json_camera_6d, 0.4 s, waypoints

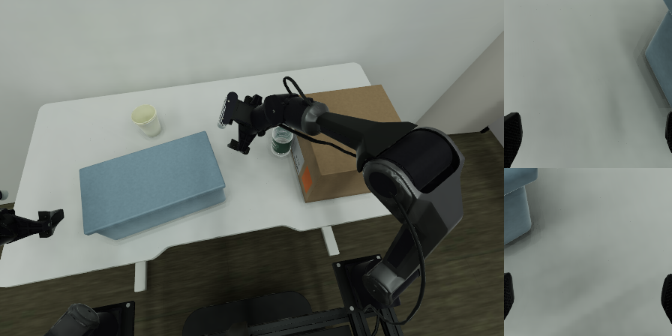R -41 -108 687, -46 4 89, 29 -94 19, 99. L -493 106 565, -7 -14 99, 100 0 7, 100. Camera 688, 0 -45 -89
{"right": {"position": [-0.041, -0.108, 0.687], "rotation": [-0.842, -0.340, -0.419, 0.285, -0.939, 0.190], "gripper": 0.099}, "left": {"position": [-0.493, 0.106, 0.565], "rotation": [0.012, -0.989, -0.144, 0.998, 0.002, 0.070], "gripper": 0.100}}

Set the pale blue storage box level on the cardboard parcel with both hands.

{"right": {"position": [-0.048, -0.089, 0.730], "rotation": [-0.750, -0.566, -0.341, 0.472, -0.820, 0.325], "gripper": 0.099}, "left": {"position": [-0.504, 0.101, 0.638], "rotation": [0.128, -0.986, -0.104, 0.989, 0.135, -0.053], "gripper": 0.100}}
